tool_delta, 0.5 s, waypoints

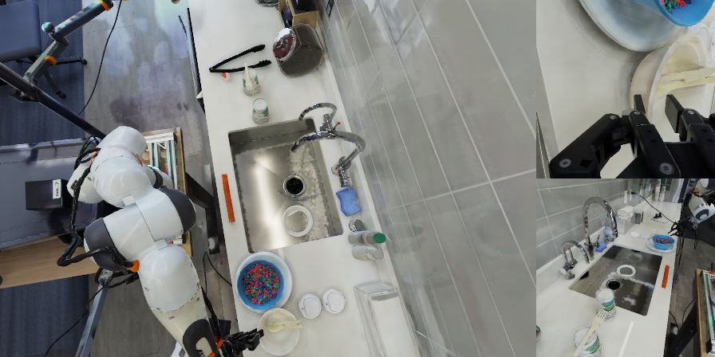R -38 1007 -319, 69 71 14, 71 -70 11, 28. Camera 1244, 0 97 25, 100 0 0

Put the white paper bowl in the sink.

R490493525503498499499
